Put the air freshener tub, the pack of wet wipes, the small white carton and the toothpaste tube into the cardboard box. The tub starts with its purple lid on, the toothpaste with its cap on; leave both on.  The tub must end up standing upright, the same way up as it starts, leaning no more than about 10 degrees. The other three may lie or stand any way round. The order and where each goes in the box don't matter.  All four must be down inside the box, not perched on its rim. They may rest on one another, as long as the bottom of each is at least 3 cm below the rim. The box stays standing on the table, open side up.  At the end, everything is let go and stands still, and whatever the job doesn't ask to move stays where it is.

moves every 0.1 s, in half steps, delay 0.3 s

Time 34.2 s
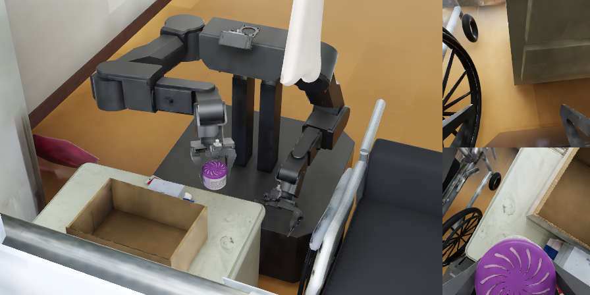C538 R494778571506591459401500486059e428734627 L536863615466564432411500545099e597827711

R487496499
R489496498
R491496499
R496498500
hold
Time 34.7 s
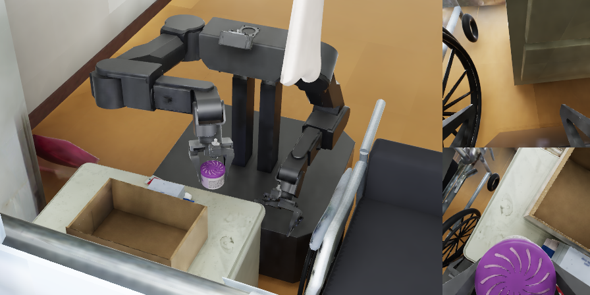C538 R492778571505591459401500487059e427733628 L536863615466564432411500545099e597827711

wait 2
R483498479500496500500
R466498455500492500500
R445498440499496498500
R441500437499498498500
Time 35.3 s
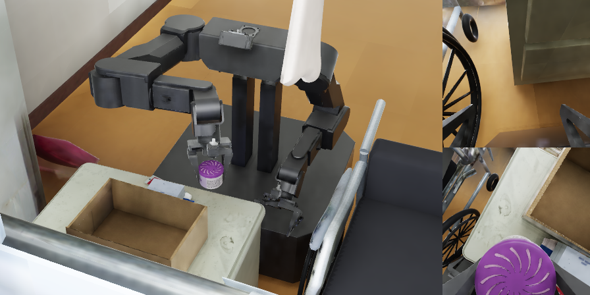C538 R492777571506591459401500485059e427732629 L536863615466564432411500545099e597827711

R446506437501498497500e490498508
R466506457e499492503
R457504456501500502500
R459496449498490501500
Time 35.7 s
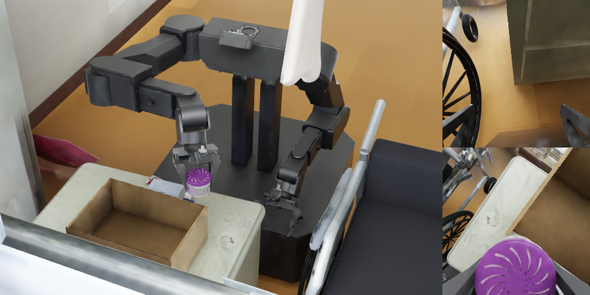C538 R484776560509591459403499477059e423732631 L536863615466564432411500545099e597827711

R445496435499496498500
R456498453
R459504454499500498500
R468510450500490500500
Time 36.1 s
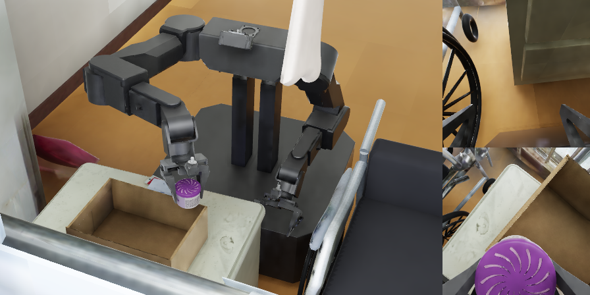C538 R477777551512591460405499470059e423732631 L536863615466564432411500545099e597827711

R457514437502494499500
R474514454
R491540465502500499500
R499568470502494499500
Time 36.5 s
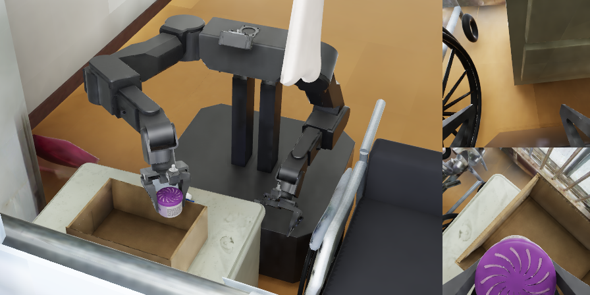C538 R467775542514591460406499466059e423732631 L536863615466564432411500545099e597827711

R493588466504496500500
R496596478
R504590488
R516586496
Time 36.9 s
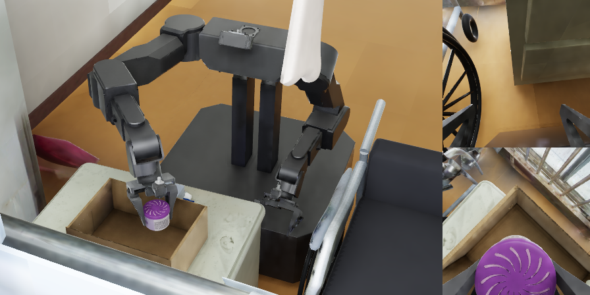C538 R460782534516590460407500464059e427736628 L536863615466564432411500545099e597827711

R522568500
R523558500
R523550500
R523550500
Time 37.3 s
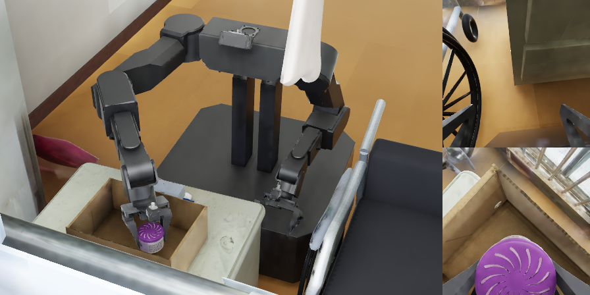C538 R457795532515591460406500466059e428742626 L536863615466564432411500545099e597827711

R522550502
R524536501
R525530503
R526530501
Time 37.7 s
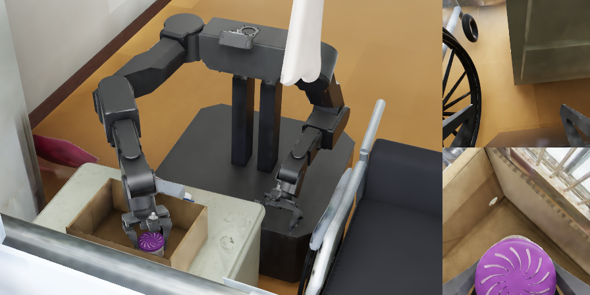C538 R457800531515590460406500466059e429745625 L536863615466564432411500545099e597827711

R527534503
R525538503
R525536503
R525532503
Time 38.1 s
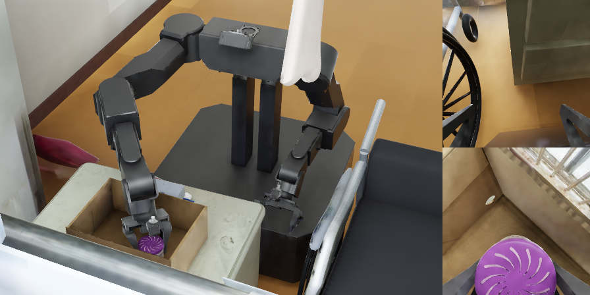C538 R457803531515590460406500466059e429747625 L536863615466564432411500545099e597827711

R527526503
R527522503
R527520503
R527520503
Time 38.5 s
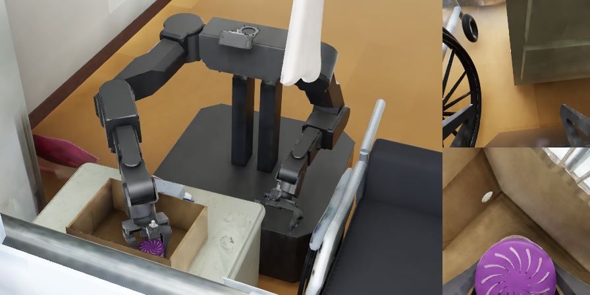C538 R457805531515590460406500466059e429748625 L536863615466564432411500545099e597827711

R527520503
R522516502
R511508500
hold
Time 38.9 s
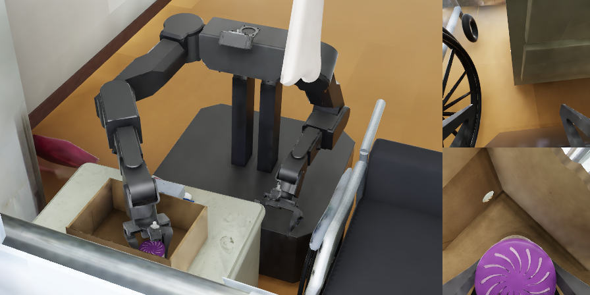C538 R459807531515591461406500465059e430749624 L536863615466564432411500545099e597827711

hold
hold
R500500500500500500520
R500500500500500500520
R500500500500500500513
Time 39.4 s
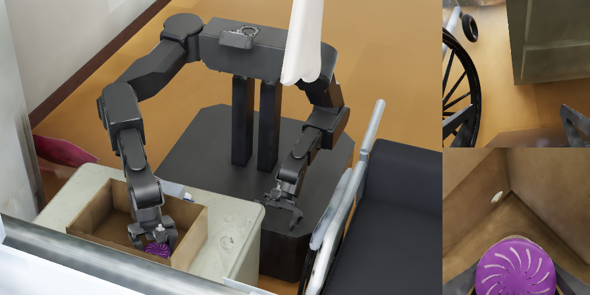C538 R460808531515591461407500464059e431750624 L536863615466564432411500545099e597827711

hold
hold
hold
hold
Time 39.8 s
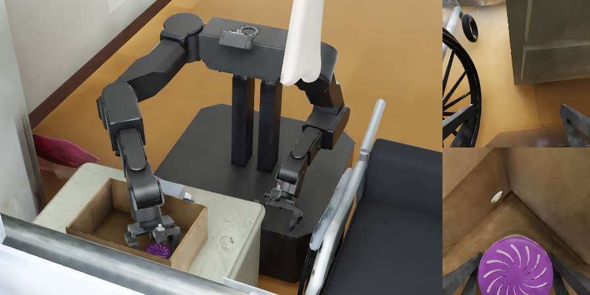C538 R460808531515591461407500464077e431749624 L536863615466564432411500545099e597827711

R500472500
R500446500
R504402499
R504362494495498498500
R505352502492498497500
R506366515
